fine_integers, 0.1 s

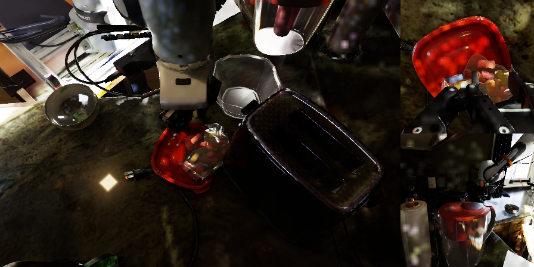R 497 -115 89, 5 0 -100, 8 100 0, 43. Camera 687 -307 568, -30 34 -89, 75 66 0
49697,-11547,8860,1200,30931,-36,4290

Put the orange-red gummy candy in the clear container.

49798,-11410,8566,1256,31078,-76,4212
